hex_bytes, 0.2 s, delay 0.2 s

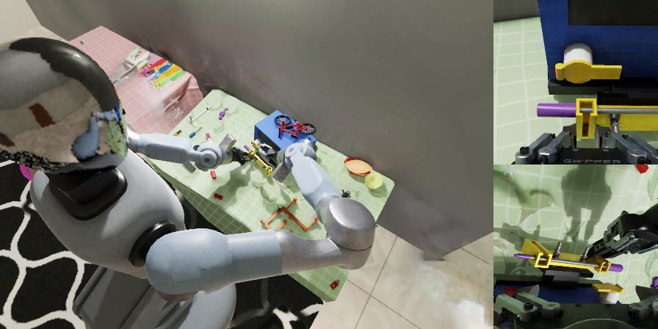R 84 986 678, -30 77 56, -76 -55 35, 103. L 20 1088 751, 54 71 46, 64 1 -77, 20. Camera 1122, 0 84 55, 100 0 0

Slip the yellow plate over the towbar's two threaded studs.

80080080080080080000080C80080C800800800FFF
